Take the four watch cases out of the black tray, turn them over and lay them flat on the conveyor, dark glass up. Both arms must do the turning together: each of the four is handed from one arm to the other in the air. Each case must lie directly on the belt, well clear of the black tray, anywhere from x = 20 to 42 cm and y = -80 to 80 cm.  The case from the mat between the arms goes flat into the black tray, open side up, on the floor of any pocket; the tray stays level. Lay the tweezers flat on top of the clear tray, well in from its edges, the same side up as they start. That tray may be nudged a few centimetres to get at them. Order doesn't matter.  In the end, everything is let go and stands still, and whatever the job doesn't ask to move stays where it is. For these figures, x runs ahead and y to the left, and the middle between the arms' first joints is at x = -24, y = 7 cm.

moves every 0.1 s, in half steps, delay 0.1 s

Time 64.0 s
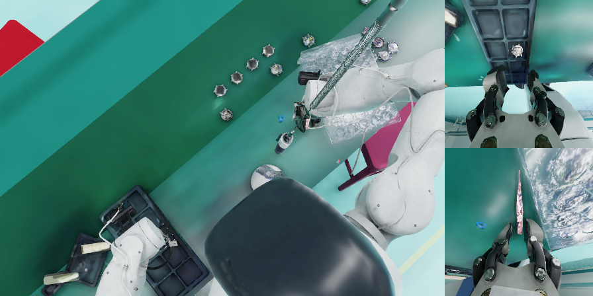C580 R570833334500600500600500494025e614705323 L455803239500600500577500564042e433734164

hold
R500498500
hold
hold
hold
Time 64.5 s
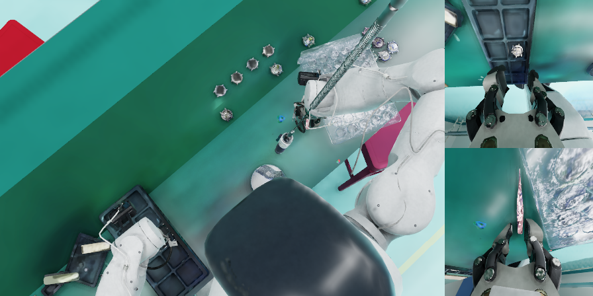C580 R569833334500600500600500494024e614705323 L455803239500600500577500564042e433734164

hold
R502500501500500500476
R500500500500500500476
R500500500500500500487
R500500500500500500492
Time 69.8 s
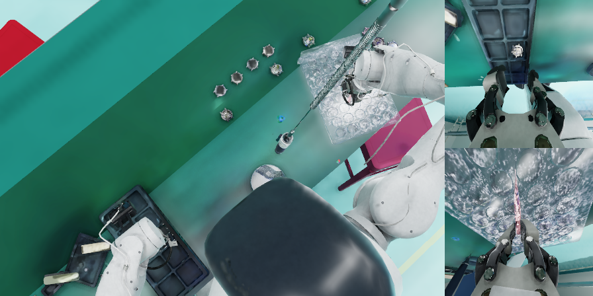C580 R603828353500600501600500494009e629703312 L455803239500600500577500564042e433734164

R499498502500502500520
R499500502500500500516
hold
hold
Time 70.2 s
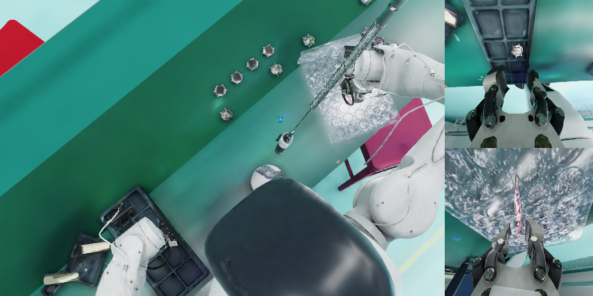C580 R603828353500600501600500494028e630703312 L455803239500600500577500564042e433734164

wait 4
R501492498
R501486498
R497460500
R495440504
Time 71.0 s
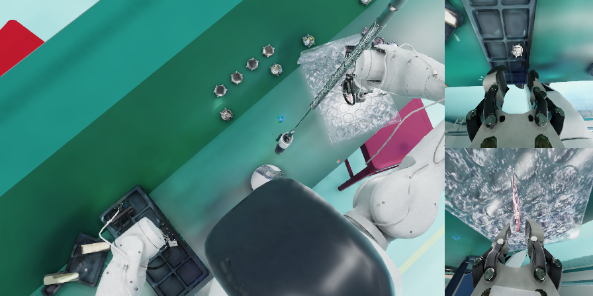C580 R604826352501600500600499494028e632703309 L455803239500600500577500564042e433734164

R491418505
R491406505
R489424507
R492446507
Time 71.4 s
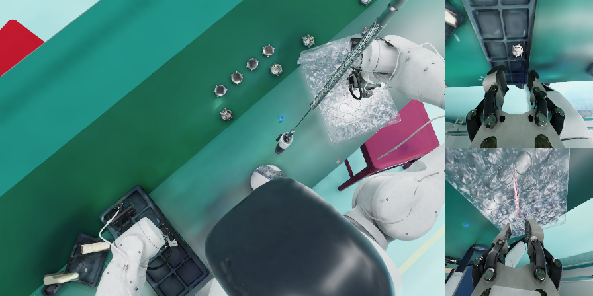C580 R604811352501600500600499494028e640704299 L455803239500600500577500564042e433734164

R496474502
R499492502
hold
hold
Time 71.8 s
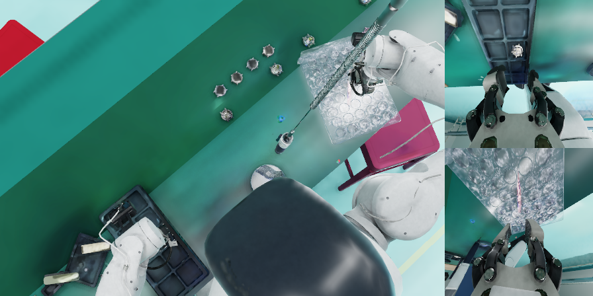C580 R603806353500600501600500494028e642704296 L455803239500600500577500564042e433734164

hold
hold
hold
hold
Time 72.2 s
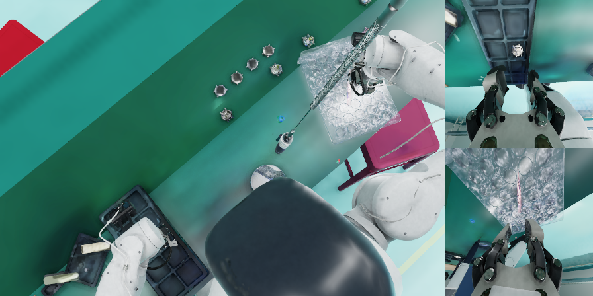C580 R603806353500600501600500494028e642704296 L455803239500600500577500564042e433734164

hold
hold
hold
hold
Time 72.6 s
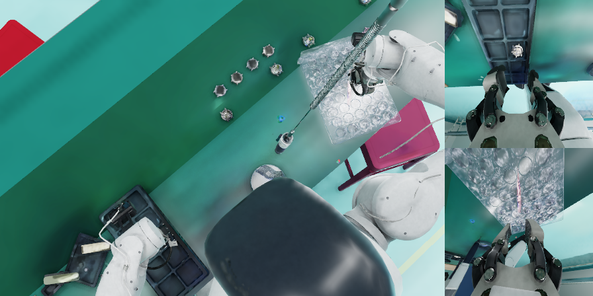C580 R603806353500600501600500494028e642704296 L455803239500600500577500564042e433734164

hold
hold
hold
hold
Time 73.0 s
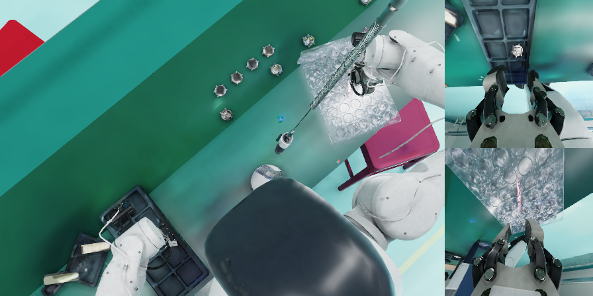C580 R603806353500600501600500494028e642704296 L455803239500600500577500564042e433734164

done
